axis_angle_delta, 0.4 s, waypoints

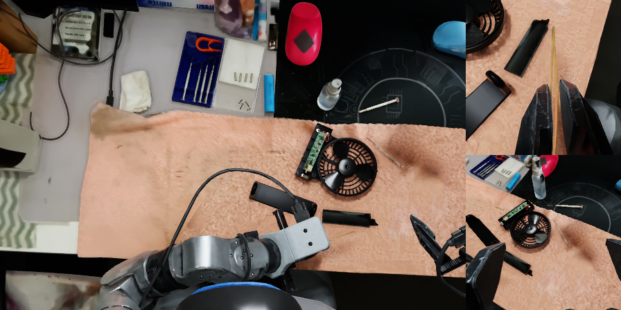R 159 -279 199, 74 33 -58, 37 -93 -5, 82. L 123 -124 58, 11 -75 -65, -96 -26 13, 6. Camera 110 9 980, 17 -1 -98, -6 -100 0

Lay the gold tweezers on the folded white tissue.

right position: 0.0 0.0 0.0
left position: 10.3 2.2 1.6; rotation: -0.06 -0.15 0.99 24.0; gripper: 0.0
